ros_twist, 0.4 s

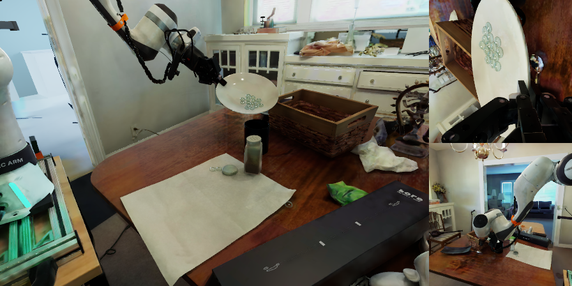R 652 -45 196, 42 -65 -63, 3 70 -71, 8. Camera 117 -687 382, 53 71 -46, 78 -62 -6

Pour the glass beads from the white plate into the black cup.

twist: {linear: {x: -0.012, y: -0.012, z: 0.001}, angular: {x: 0.12, y: -0.08, z: 0.01}}
gripper: {position: 0.000}
